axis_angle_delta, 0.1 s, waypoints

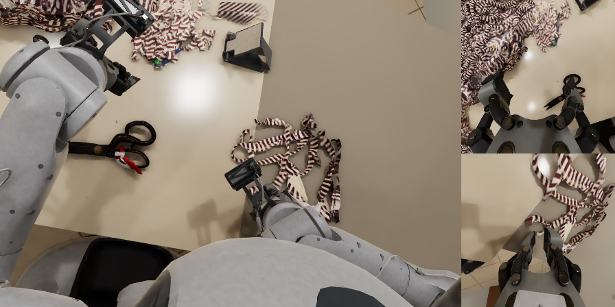R 259 -174 43, 40 -14 -91, 66 -65 39, 16. L 412 222 184, 62 -19 -76, -44 -89 -13, 107. Camera 105 224 861, 26 -33 -91, 15 -91 38

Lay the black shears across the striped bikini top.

right position: 2.9 1.5 0.9; rotation: 0.44 0.84 -0.30 4.8; gripper: 2.3
left position: -1.8 -0.9 -2.0; rotation: 0.41 0.55 -0.73 5.4; gripper: 10.1
